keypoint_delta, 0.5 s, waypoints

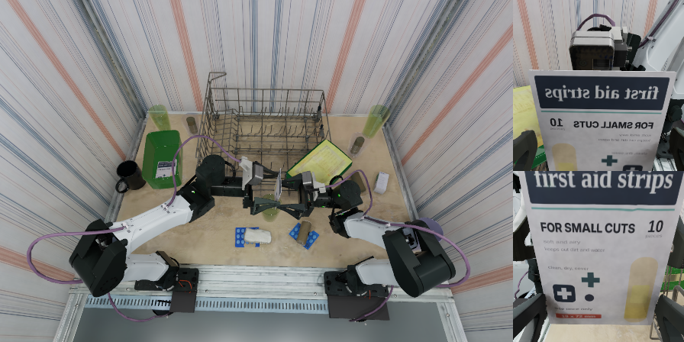R 67 700 361, -99 -11 2, 2 2 100, 74. L 51 663 361, 100 10 -1, -1 -6 -100, 90. Camera 952, 0 84 54, 100 0 0

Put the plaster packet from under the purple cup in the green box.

R500501500501499503499500494 L504486502500494493503485502
